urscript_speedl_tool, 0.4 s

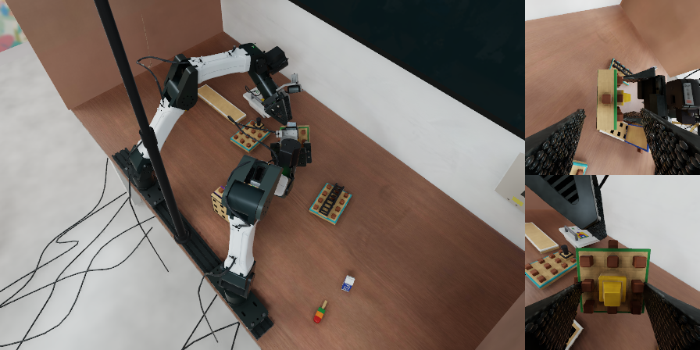R 106 932 802, 21 33 92, 97 -20 -16, 77. L 83 881 871, 55 61 -58, -24 -55 -80, 75. Camera 1070, 0 81 59, 100 0 0

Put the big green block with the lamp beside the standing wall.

speedl(in_tool([0.000, 0.000, 0.000, 0.00, 0.00, 0.00]), a=5) # right
rq_move(153) # right
speedl(in_tool([-0.016, -0.011, 0.034, -0.08, 0.00, -0.06]), a=5) # left
rq_move(44) # left
